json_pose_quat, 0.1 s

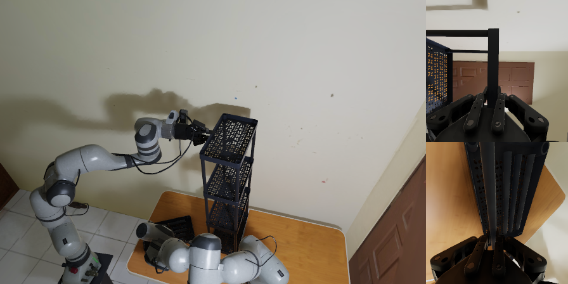R 212 17 71, 45 -23 -86, 86 36 35, 16. L 337 -201 771, -4 -100 0, 0 0 100, 28. Camera -585 -351 1545, 74 12 -66, 15 -99 -1
{"right": {"position": [0.212, 0.017, 0.071], "rotation": [0.257, 0.565, 0.783, 0.039], "gripper": 0.016}, "left": {"position": [0.337, -0.201, 0.771], "rotation": [0.708, 0.706, -0.015, -0.013], "gripper": 0.028}}

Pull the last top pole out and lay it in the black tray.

{"right": {"position": [0.215, 0.016, 0.064], "gripper": 0.000}, "left": {"gripper": 0.000}}
